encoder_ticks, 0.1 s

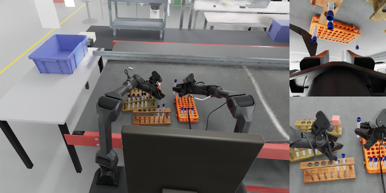R joints 9 98 -65 -84 -41 65, 438 -81 203, 57 76 -31, -80 60 0, 11. L joints -21 101 -83 -46 46 67, 385 16 197, 32 -70 -64, 91 41 1, 36. Camera -548 135 927, 78 -2 -63, -2 -100 0
2150,3164,1303,1090,1579,2787,11,1806,3192,1106,1525,2569,2814,36

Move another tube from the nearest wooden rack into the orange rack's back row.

2101,3203,1258,1068,1557,2804,0,1872,3182,1214,1382,2605,3044,36
